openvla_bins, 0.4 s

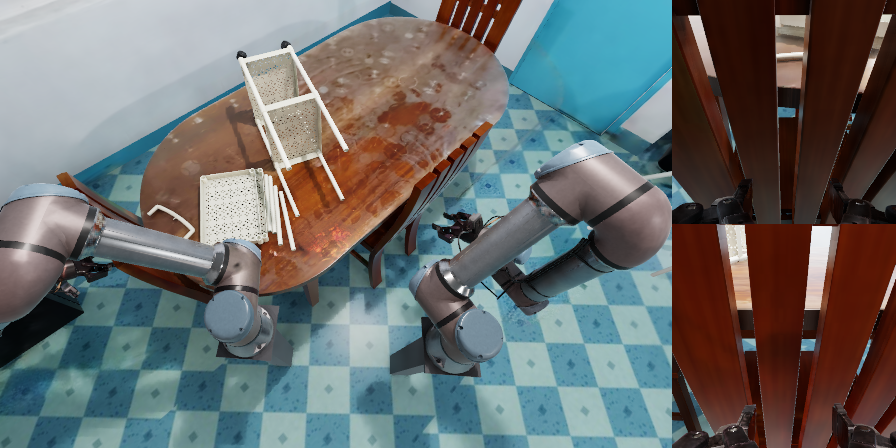R 394 -12 1212, -60 -33 73, 73 -60 33, 64. L -775 114 1110, 61 -20 77, 66 67 -34, 63. Camera 1021, 2 -46 -89

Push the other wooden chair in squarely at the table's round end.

128 128 128 128 128 128 184 128 128 128 128 128 128 183
